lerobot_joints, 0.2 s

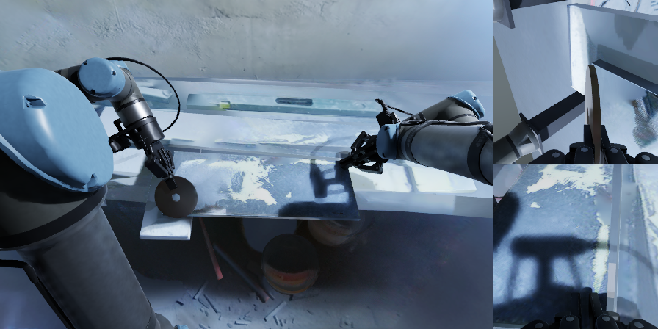R joints -90 -120 -109 -52 138 -104, 534 -238 770, -11 76 -64, 99 14 0, 10. L joints -73 -117 -95 -107 76 -78, 432 224 813, -64 -43 -64, 70 1 -71, 7. Camera 80 0 1477, 53 5 -85, 5 -100 -3
{"right_j1.pos": -90.5, "right_j2.pos": -119.9, "right_j3.pos": -109.1, "right_j4.pos": -51.6, "right_j5.pos": 137.7, "right_j6.pos": -103.8, "right_grip.pos": 12, "left_j1.pos": -73.3, "left_j2.pos": -117.5, "left_j3.pos": -95.4, "left_j4.pos": -107.3, "left_j5.pos": 75.8, "left_j6.pos": -78.4, "left_grip.pos": 8}

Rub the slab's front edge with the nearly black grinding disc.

{"right_j1.pos": -90.5, "right_j2.pos": -120.0, "right_j3.pos": -109.1, "right_j4.pos": -51.8, "right_j5.pos": 137.5, "right_j6.pos": -103.8, "right_grip.pos": 12, "left_j1.pos": -74.9, "left_j2.pos": -117.2, "left_j3.pos": -95.7, "left_j4.pos": -106.9, "left_j5.pos": 74.6, "left_j6.pos": -79.4, "left_grip.pos": 0}
